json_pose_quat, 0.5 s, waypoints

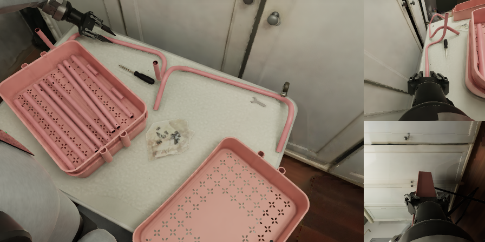R 277 -415 34, 89 46 -2, -2 0 -100, 92. L 594 395 26, 39 -63 -67, -92 -26 -30, 30. Camera 103 -266 833, 38 26 -89, 57 -82 0
{"right": {"position": [0.277, -0.415, 0.034], "rotation": [0.601, -0.607, 0.374, -0.361], "gripper": 0.092}, "left": {"position": [0.594, 0.395, 0.026], "rotation": [0.120, 0.693, -0.595, 0.388], "gripper": 0.030}}

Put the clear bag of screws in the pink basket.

{"right": {"position": [0.283, -0.459, 0.044], "rotation": [0.579, -0.581, 0.410, -0.399], "gripper": 0.093}, "left": {"position": [0.556, 0.380, 0.086], "rotation": [0.127, 0.724, -0.578, 0.355]}}
